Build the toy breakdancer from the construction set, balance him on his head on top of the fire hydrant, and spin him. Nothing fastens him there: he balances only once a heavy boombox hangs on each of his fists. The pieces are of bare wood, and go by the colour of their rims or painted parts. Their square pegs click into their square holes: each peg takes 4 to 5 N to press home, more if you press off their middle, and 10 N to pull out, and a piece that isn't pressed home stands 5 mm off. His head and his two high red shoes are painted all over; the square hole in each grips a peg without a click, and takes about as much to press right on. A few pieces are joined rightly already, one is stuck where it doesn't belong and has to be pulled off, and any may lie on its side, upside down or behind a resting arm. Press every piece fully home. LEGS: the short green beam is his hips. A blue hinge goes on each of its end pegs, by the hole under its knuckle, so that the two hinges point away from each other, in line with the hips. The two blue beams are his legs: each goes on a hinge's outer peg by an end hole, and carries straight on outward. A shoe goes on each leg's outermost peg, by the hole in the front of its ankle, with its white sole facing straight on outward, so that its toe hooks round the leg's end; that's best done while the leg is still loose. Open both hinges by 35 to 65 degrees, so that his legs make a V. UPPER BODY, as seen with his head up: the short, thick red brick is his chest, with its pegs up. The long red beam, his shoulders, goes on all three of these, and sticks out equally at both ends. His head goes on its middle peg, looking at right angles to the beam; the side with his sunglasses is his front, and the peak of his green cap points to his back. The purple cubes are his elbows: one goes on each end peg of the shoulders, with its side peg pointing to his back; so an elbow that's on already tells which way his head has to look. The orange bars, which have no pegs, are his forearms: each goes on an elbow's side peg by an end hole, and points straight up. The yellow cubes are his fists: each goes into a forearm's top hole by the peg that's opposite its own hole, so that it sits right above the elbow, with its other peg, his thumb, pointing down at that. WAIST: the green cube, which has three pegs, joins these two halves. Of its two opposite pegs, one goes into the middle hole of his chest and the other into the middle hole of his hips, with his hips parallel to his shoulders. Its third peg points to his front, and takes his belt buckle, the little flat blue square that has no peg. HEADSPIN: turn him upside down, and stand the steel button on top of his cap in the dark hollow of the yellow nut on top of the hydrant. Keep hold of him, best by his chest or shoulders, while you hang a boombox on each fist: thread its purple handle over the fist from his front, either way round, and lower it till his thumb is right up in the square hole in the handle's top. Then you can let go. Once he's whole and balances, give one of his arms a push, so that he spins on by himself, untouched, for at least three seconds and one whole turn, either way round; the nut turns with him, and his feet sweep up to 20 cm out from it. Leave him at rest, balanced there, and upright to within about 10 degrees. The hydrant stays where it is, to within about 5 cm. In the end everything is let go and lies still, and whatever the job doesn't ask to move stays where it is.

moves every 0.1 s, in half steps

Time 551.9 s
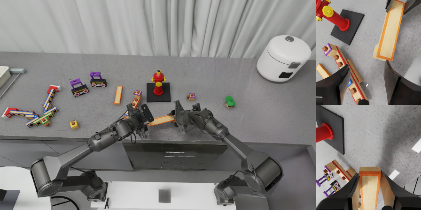C556 R519694361457579544522557421031 L488678351521576562546548425055

L447488520488466476500
L450492517488466473500
L452494516488466473500
L457498519489466472500
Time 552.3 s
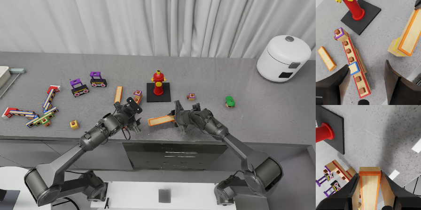C556 R519694361457579544522557421031 L478675354519576561566536434055

L464500523489468472500
L475508535489468472500
L485516542488468470500
L497538564486468471500
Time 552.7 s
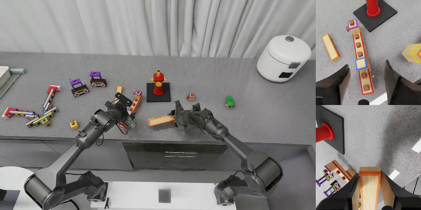C556 R519694361457579544522557421031 L471675360518577562582523447055

L508558581482468473500
L513566582482472476500
L510558577483476477500
L507540562489480480500
